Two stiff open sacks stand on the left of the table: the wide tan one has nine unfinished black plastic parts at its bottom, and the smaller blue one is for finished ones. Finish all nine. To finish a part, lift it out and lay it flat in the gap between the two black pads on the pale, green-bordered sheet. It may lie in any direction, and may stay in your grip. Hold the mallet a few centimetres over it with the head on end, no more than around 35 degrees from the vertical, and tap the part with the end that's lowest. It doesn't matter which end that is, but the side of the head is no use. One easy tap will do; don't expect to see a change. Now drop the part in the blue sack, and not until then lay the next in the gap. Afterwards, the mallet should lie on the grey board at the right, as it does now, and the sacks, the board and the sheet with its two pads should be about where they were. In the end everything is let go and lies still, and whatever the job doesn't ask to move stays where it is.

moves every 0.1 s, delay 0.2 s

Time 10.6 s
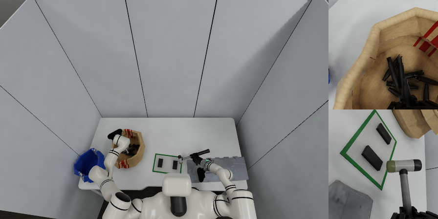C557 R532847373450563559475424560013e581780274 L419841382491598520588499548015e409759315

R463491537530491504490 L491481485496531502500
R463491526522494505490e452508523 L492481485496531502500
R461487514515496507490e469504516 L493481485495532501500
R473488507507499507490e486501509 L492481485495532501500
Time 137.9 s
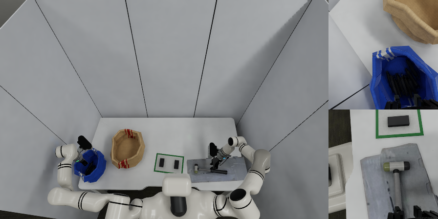C557 R568849353473595487513517598028e606740324 L360811353488598519573521435030e381731287

R498501498
R497501499
R498501499
R498501499
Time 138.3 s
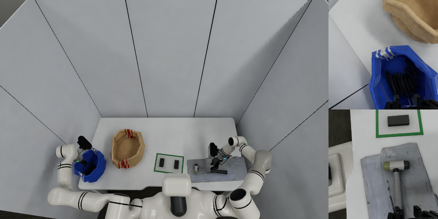C557 R568849353473595487513517598028e606741323 L360811352488598518573521435030e381731287

R498500499
R498500499
hold
hold
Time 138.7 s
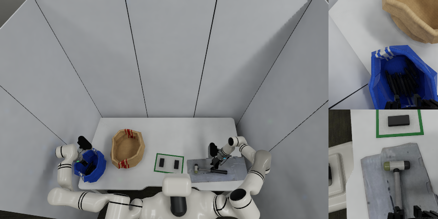C557 R568849352473595487513517598028e606741323 L360811352488598518573521435030e381731287

hold
hold
hold
hold
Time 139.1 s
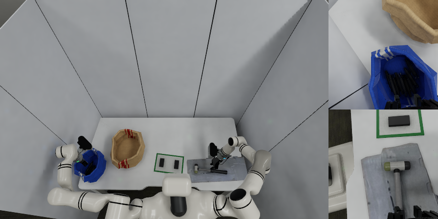C557 R568849352473595486513517598028e606741323 L360811352488598518573521435030e381731287

hold
hold
hold
hold
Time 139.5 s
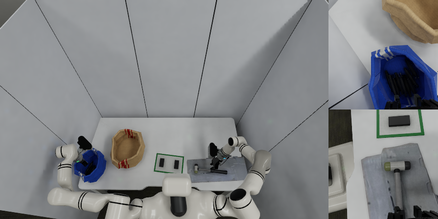C557 R568849352473595486513517598028e606741323 L360811352488598518573521435030e381731287

done
